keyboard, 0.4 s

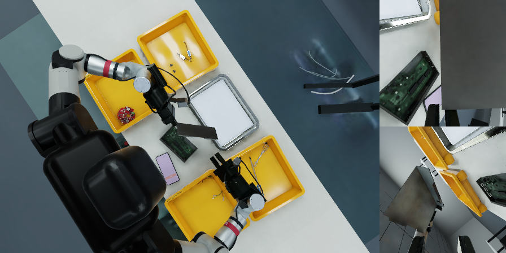R 111 1036 -100, -59 21 78, -40 77 -50, 29. L -68 1038 49, 46 55 -70, 6 -81 -59, 2. Camera 1221, 0 100 3, 100 0 0

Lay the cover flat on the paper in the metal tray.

R> a5 r6 w34 i1 e4 j9 L> d3 r49 s14 k22 q17 j14 x2
